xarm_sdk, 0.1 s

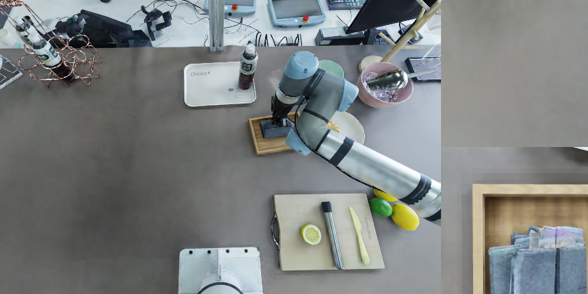R 574 -229 48, -1 0 -100, -99 -15 1, 9. L 466 835 228, -1 11 -99, -1 -99 -11, 88. Camera 175 -4 810, 36 -1 -93, -2 -100 0
right.set_servo_cartesian([573.5, -228.7, 47.9, 179.7, 0.0, -81.6])
right.set_gripper_position(90)
left.set_servo_cartesian([466.5, 835.4, 227.7, -173.5, 0.7, -0.6])
left.set_gripper_position(850)

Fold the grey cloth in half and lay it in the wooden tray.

right.set_servo_cartesian([573.5, -228.6, 48.0, 179.7, 0.0, -81.6])
right.set_gripper_position(225)
